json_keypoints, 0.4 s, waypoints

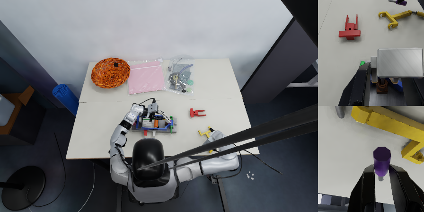R 221 -383 54, 32 -27 -91, 72 69 5, 14. L 329 -65 151, -8 -91 -40, -100 9 0, 27. Camera -104 -33 1046, 49 -1 -87, -5 -100 -2
{"right": {"points": [182.4, -351.0, 162.7, 208.7, -394.8, 52.8, 233.0, -371.6, 54.6]}, "left": {"points": [339.0, 44.9, 198.9, 305.9, -62.8, 151.4, 352.7, -66.8, 151.2]}}

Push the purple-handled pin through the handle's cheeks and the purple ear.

{"right": {"points": [176.6, -237.1, 193.6, 233.4, -235.0, 87.5, 241.4, -217.8, 94.0]}, "left": {"points": [338.6, 44.9, 199.1, 312.6, -63.5, 151.5, 345.9, -66.3, 151.4]}}
